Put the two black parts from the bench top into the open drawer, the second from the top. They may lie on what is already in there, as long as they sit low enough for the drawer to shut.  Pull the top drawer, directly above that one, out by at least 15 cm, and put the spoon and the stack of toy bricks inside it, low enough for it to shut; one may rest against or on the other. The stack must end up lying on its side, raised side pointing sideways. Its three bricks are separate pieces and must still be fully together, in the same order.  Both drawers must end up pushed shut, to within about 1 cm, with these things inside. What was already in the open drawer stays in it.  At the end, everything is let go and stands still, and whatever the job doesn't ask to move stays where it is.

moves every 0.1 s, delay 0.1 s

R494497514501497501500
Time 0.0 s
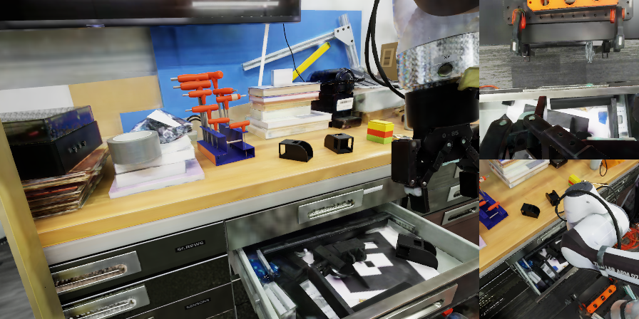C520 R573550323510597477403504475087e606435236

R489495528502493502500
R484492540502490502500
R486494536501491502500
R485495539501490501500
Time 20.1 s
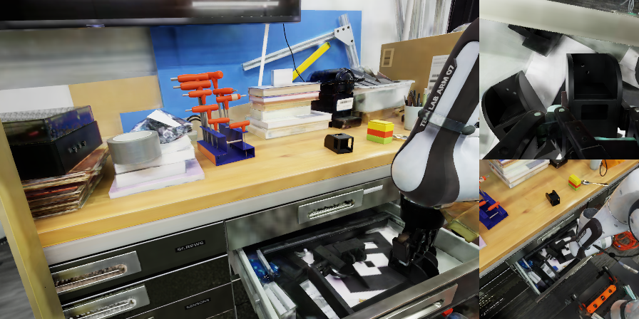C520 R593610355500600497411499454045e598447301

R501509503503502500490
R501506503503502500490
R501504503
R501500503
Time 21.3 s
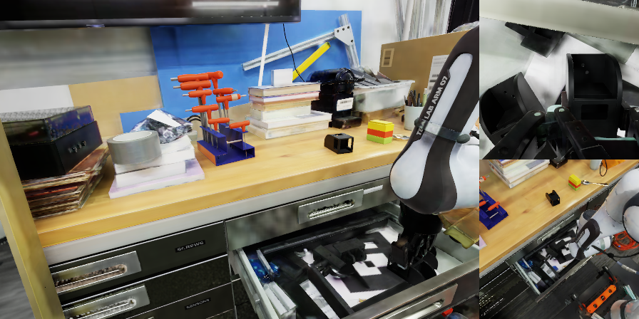C520 R593613356500600498411500454045e598449304

hold
hold
R500499498
R500499498
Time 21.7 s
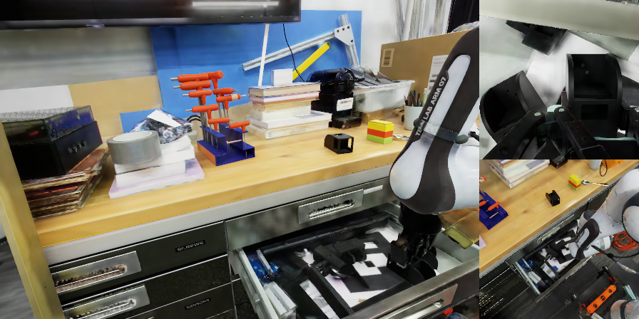C520 R593613357500600500410500455045e598449304

R500499498
R501499498
R501499498
R501499498
R501499498
R501499498
R501499498
R501499499
R501499499
R501499499
R501499499
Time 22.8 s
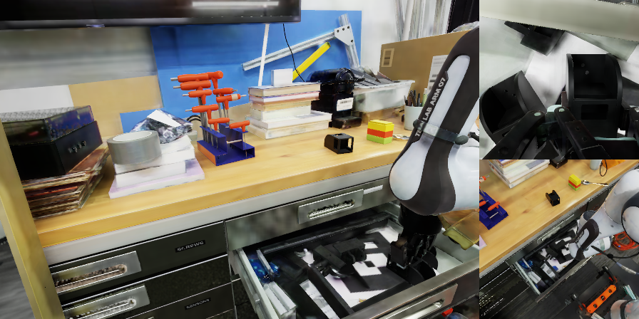C520 R593613356500600500411500455045e597449304

R501499499500500500514
R501499499500500500511
R501499499500500500511
R500499499500500500506
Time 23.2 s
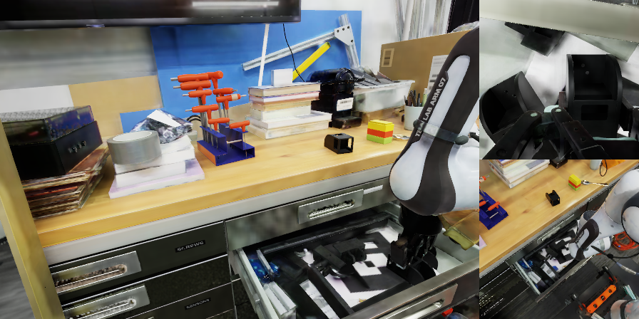C520 R593613356500600500411500455053e597449304

hold
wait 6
R500475500
R500452500
R499432501499501500531
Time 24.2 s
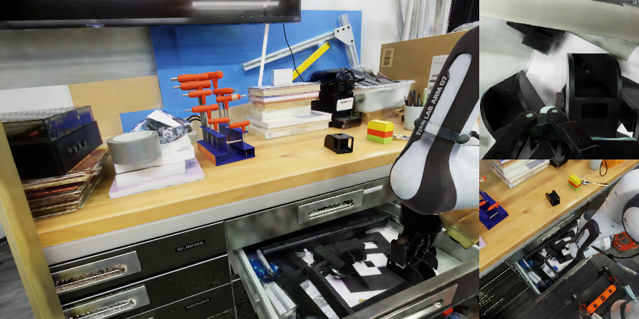C520 R593611357500600500411501455056e597448301

R498419501499502500531
R497415504499504500529
R497417505499506500519
R497420507498507499509
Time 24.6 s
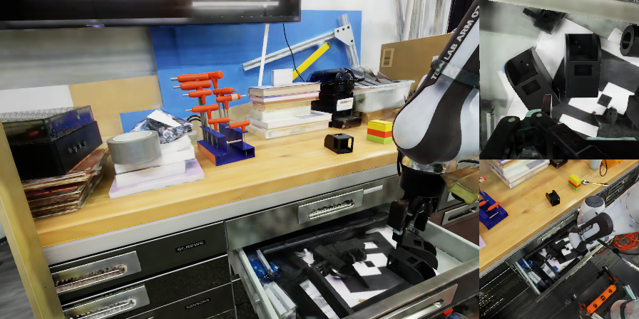C520 R591590360499600501410499456082e599438284

R498422510498507498500
R499423515498508498500
R499424518498508497500
R498428524498509497500
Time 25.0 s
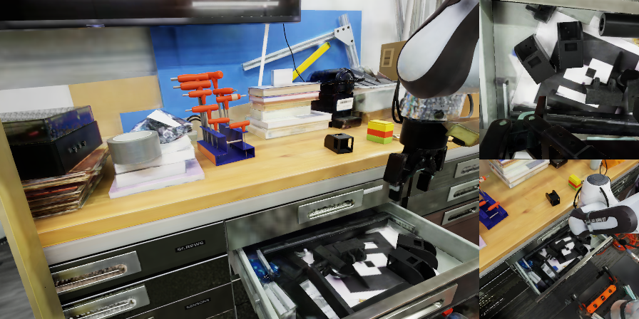C520 R589566363497600501408498461087e602434266

R496431531498509497500
R492441542498510496500
R489449552497510496500
R488466555497509496500
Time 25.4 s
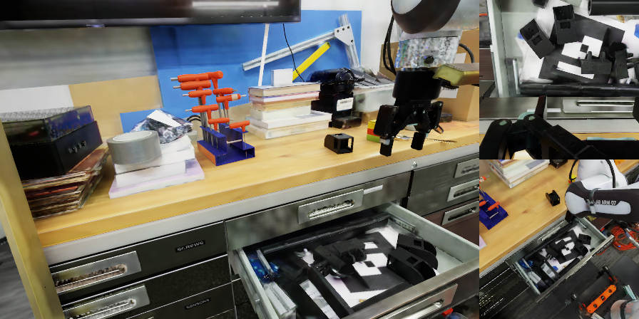C520 R586545372496600502405497468087e602433261

R489482557496509496500
R490493557496508496500
R495501544495507496500
R494503544495506496500
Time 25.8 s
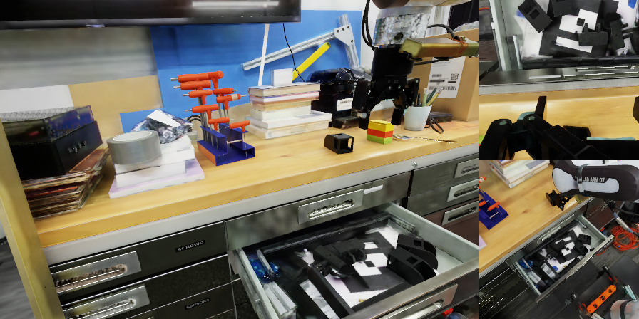C520 R581536385496600503403497474087e601434269

R493503546496507496500
R491501551496507496500
R494502542497506496500
R494503544496506496500
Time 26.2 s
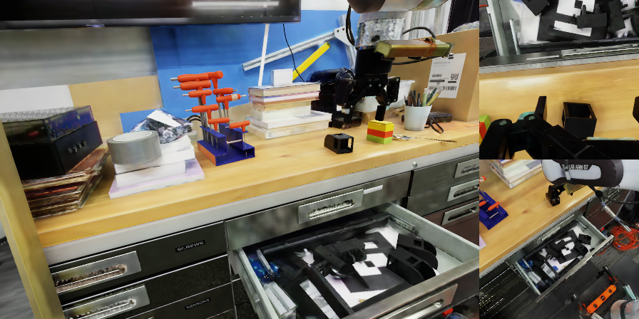C520 R577535396496600502403497478087e598437279

R494504546496507496500
R492504551497507496500
R496505542497506496500
R497517539497506496500
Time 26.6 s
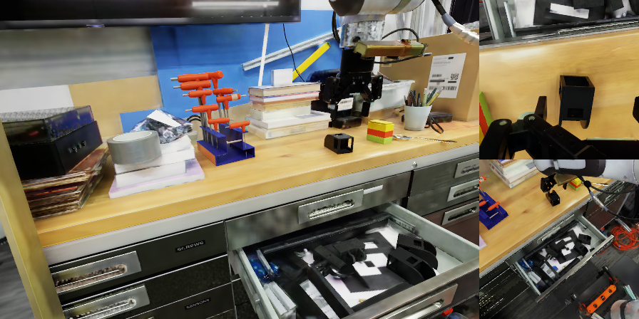C520 R573534407496600502402497481087e596441289

R498527536497506496500
R501526529497506496500
R503530521497505496500
R505531516498504496500
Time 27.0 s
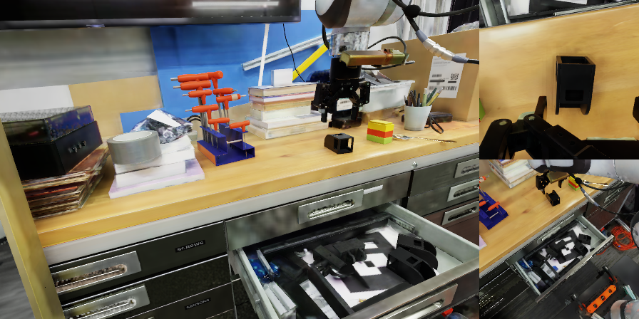C520 R570539414496600501401497484087e594445297

R507530512498503496500
R507523511499503496500
R507521511500503496500
R507519510500503496500
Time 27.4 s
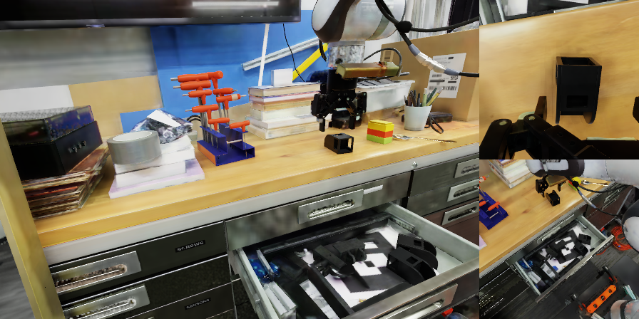C520 R570545415497600499401497485087e594447301

R507519509500503496500
R508520508500503496500
R508520508500503496500
R508520507500503496500
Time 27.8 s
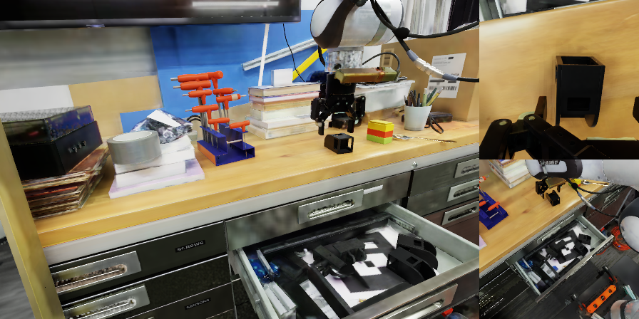C520 R570548416497600499401497485087e593448302

R508520506500503496500
R508517506500503497500
R508515505500503497500
R509512505500503497500
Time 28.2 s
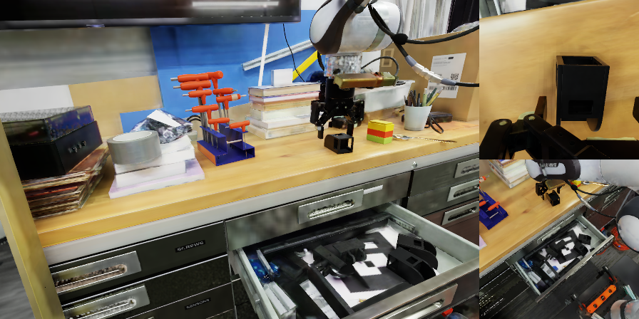C520 R570550416497600499401497485087e593449303

R509511504500503497500
R509510504500503497500
R509510504500503497500
R509510504500503497500
R509511504500503497500
R508510504500502497500
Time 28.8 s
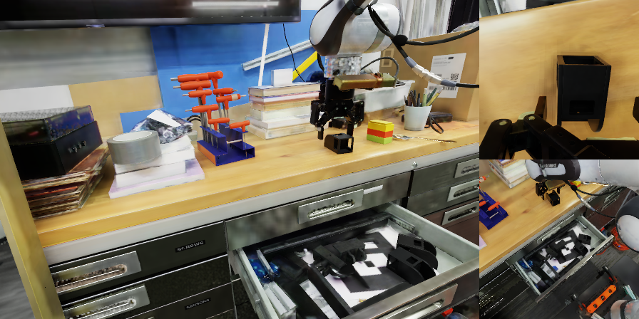C520 R570551417498600499401498486087e593450304

R506507503
R505504502
R504503502
R504502502
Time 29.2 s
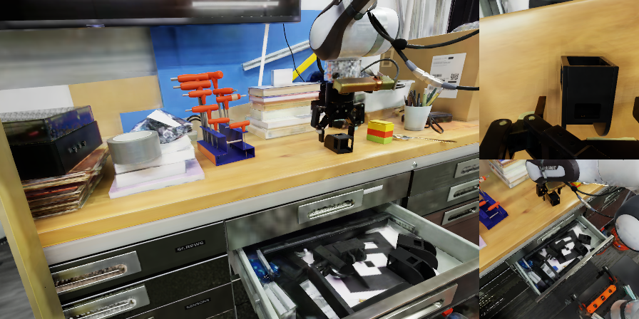C520 R571553417499600499401499486087e593450304

R504502502
R504502502
R504502502
R504502502
R503502502
R502502502
R501502502
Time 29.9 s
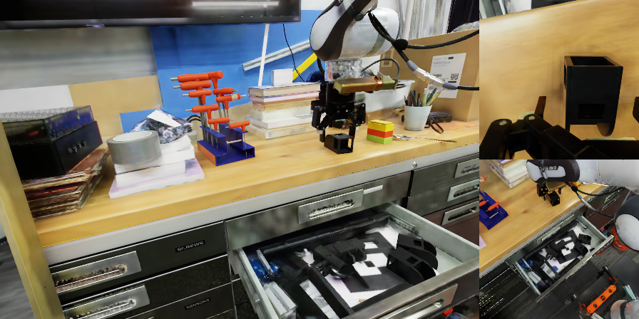C520 R572553417500600499401500487087e593450304

R500501501
hold
hold
R499499501
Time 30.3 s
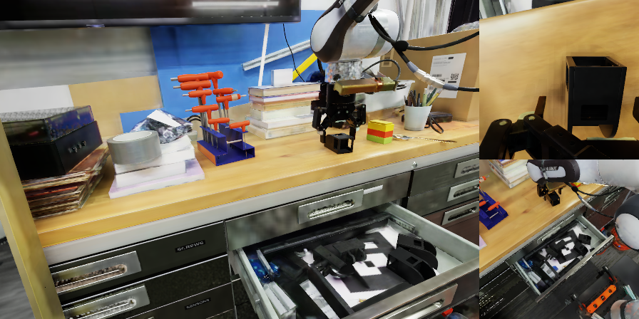C520 R572554417500600499401500487087e593450305

R499499501
hold
R499499501500500500460
R499499501500500500460
R500499501500500500460
R500499501500500500460
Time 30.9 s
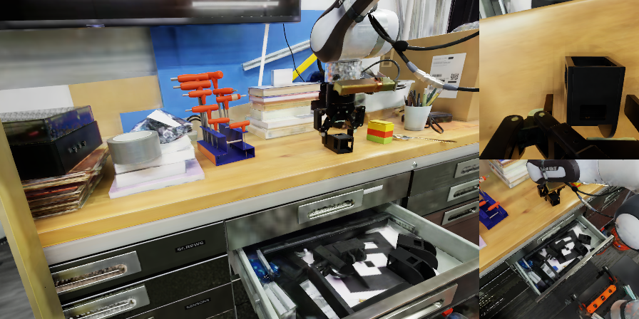C520 R572554417500600499401500487069e593450305

R500499501500500500460
R500499501500500500460
R500499501500500500460
R500499501500500500460
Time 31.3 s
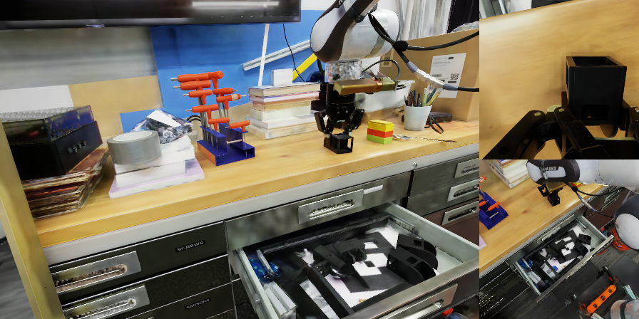C520 R572553417500600499401500487045e593450305

R500499501500500500460
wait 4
R500477493500502500490
R501454486500504500490
R501454470499509500490
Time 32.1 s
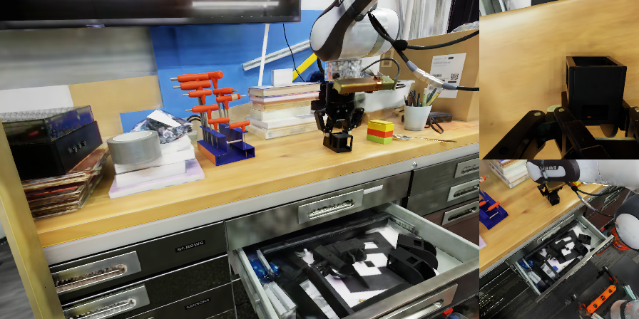C520 R572552418500600500401500488045e593450304

R501460455499514500490
R500474446498516500490
R500489437498517500490
R500498432498518500490
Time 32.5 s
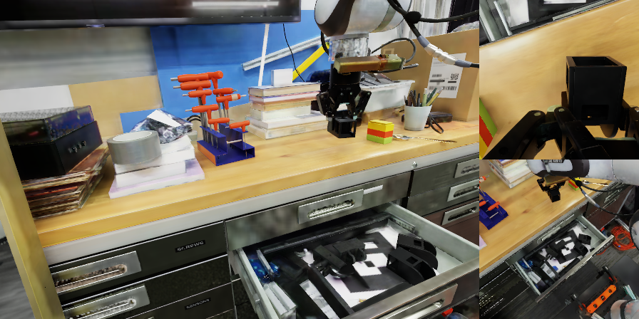C520 R572540412500600501400500502045e595444296

R500501435499518500490
R500501436500518500490
R501501437501519500490
R501501440501518500490
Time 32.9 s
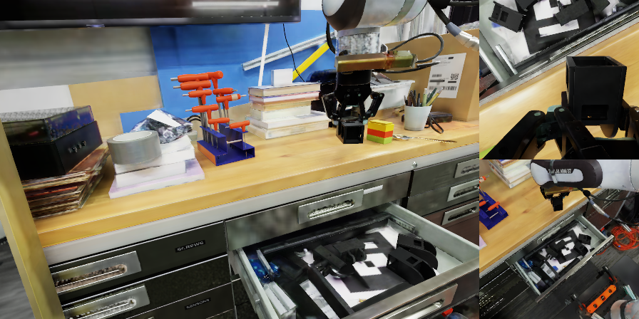C520 R571541397500600498402500521045e596439285

R501502440502519500490
R501503439502519500490
R501504443502518500490
R502510444502519500490
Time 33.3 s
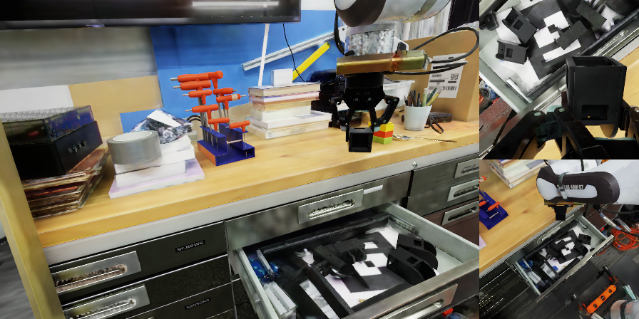C520 R571542383500600498408501540045e598435274

R502516445502520500490
R502517453502517500490
R503525457502517500490
R504531462502518500490
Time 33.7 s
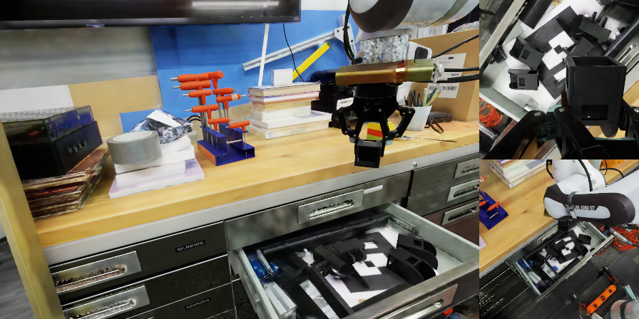C520 R571546371501600498417502556045e599433265

R504533465501518501490
R505539470501517501490
R505541475501517501490
R505545479501517500490
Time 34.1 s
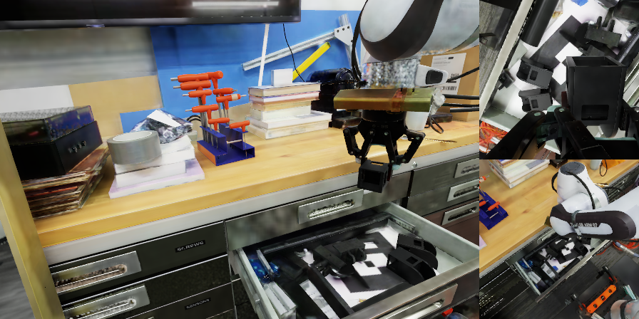C520 R571556363501600499429501570045e599433263

R504536484501513500490
R504539487501512500490
R504541488501513500490
R505546488500514500490
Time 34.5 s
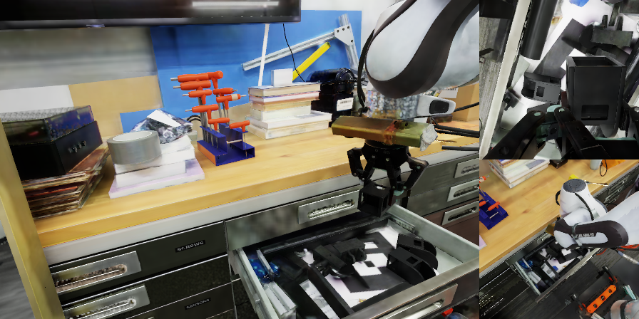C520 R572568359500600499440501580045e598434267

R505539489500512500490
R505541490500511500490
R505542491500511500490
R505546490500512500490
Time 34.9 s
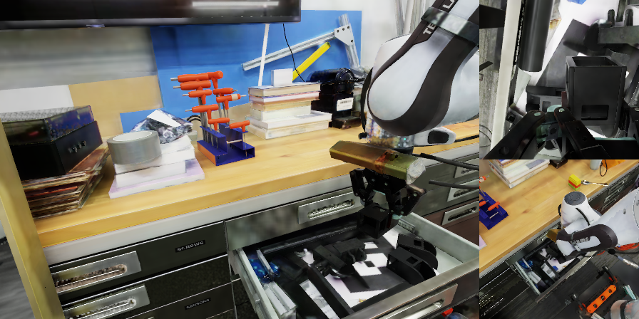C520 R573580358500600499450501586045e597436276

R505538490500509500490
R504540492500507500490
R504541493500505500490
R504536494500503500490
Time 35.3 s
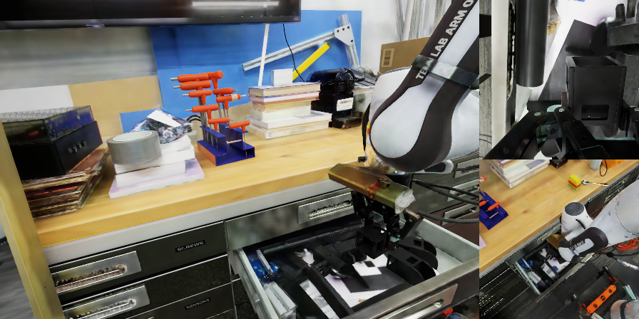C520 R573592356500600499457501590045e595439285

R505536495
R505532497
R504528499
R503524500
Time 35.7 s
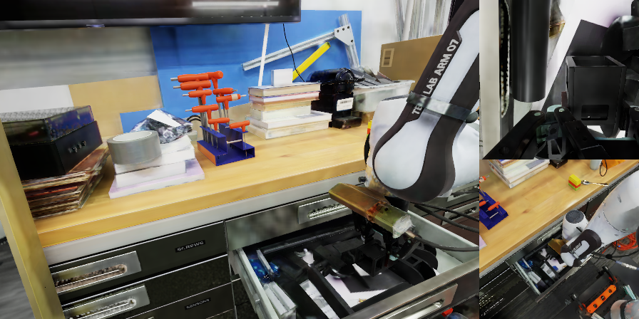C520 R573602355500600499459501591045e593444294

R501517500
R501514500
R501511500
R502510499
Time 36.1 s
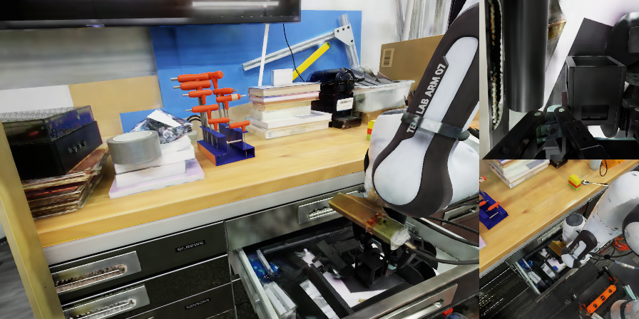C520 R573608355500600499459501591045e592447300

R502510499
R502510499
R502511499
R502508499
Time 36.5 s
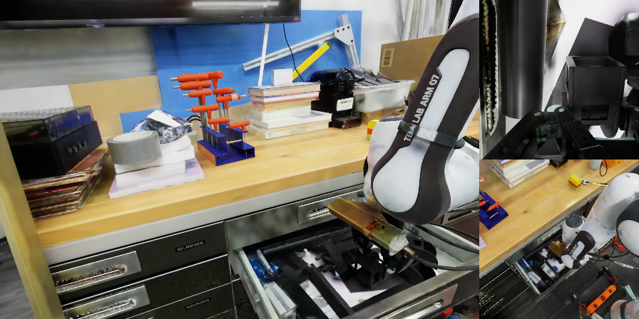C520 R573611355500600499459501591045e591449302

R502505499
R503502499
R503501498
R503501498
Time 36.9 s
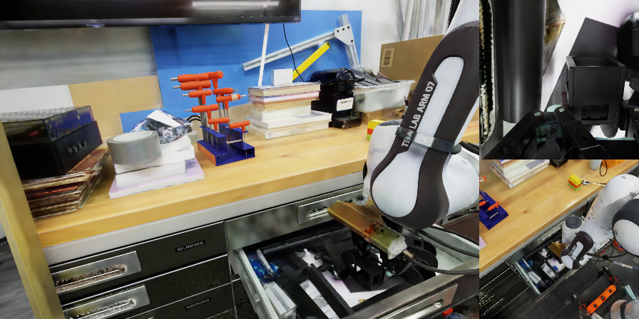C520 R573612355500600499459501591045e591450304

R503501498
R503501498
R503501498
R503501498
R502501497
R502501497
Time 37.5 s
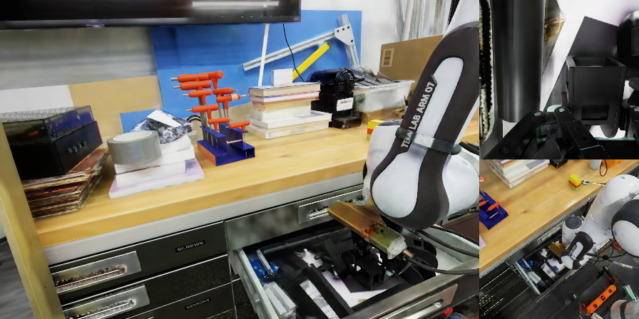C520 R573612356500600499459500591045e590450304

R502501497
R502501497
R502501497
R502501497
R502501497
R502501497
R501501497500500500514
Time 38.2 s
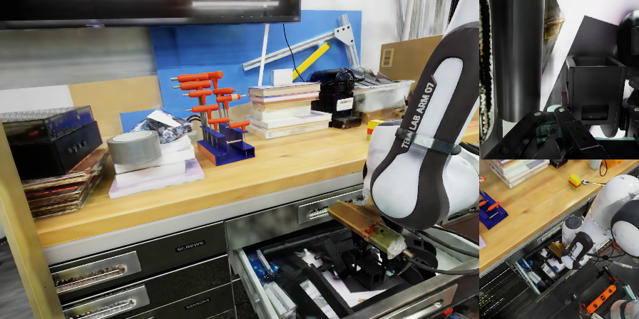C520 R574612356500600500459500591045e590450304

R501501497500500500511
R501501497500500500511
R500500498500500500506
R498498500
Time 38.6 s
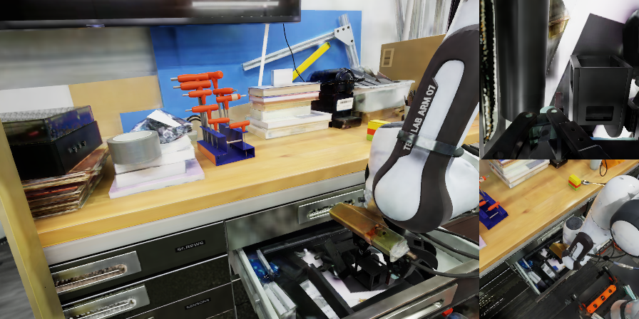C520 R575613355500600499460501591056e590450304

R497496501
R496496502
R497495502
R497495502
R497495502
R497495502
R496471502
R497447501
R496427497500494501500
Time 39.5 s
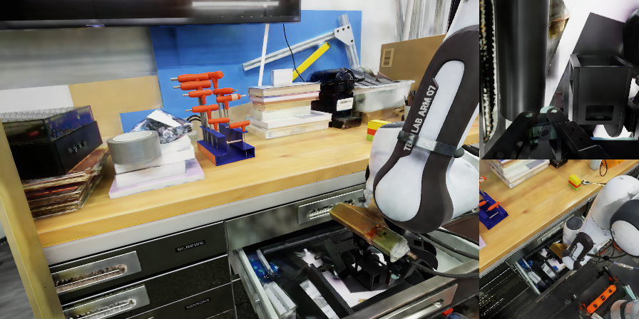C520 R574612355500600500460500591056e591449302

R497415490499489501500
R498429477498482504531
R498448465497477506531
R498470456496475508529
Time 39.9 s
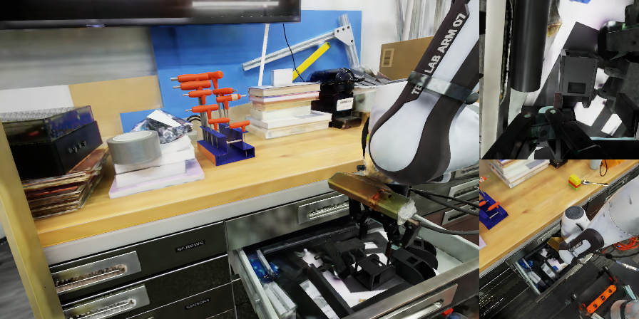C520 R572593355498600500450499587063e594440287

R497484453496473509519
R496490454496473510509
R494492456496473510500
R491491457496472511500
